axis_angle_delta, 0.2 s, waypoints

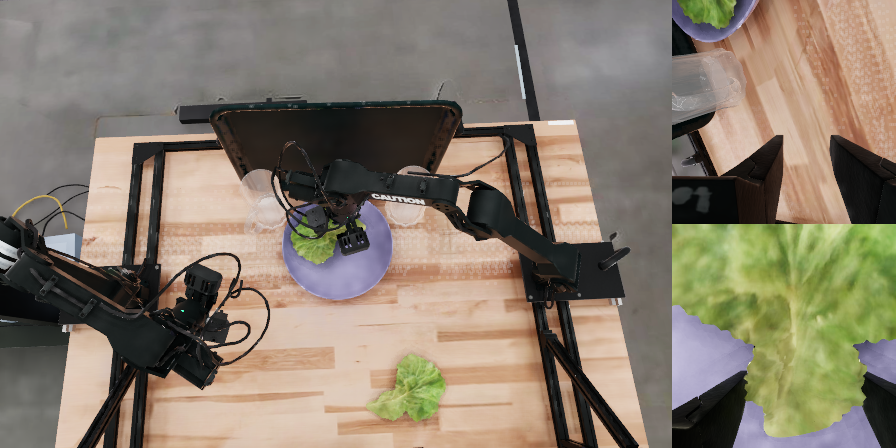R 142 -17 37, -2 -3 -100, 97 25 -2, 58. L -20 257 132, 54 -24 -81, -72 37 -59, 25. Camera -163 6 1003, 30 0 -95, -5 -100 -1

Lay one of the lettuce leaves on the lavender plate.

right position: 0.0 0.0 -0.4; rotation: -0.17 0.39 0.90 0.2; gripper: 5.5
left position: 0.0 0.0 0.0; gripper: 2.6
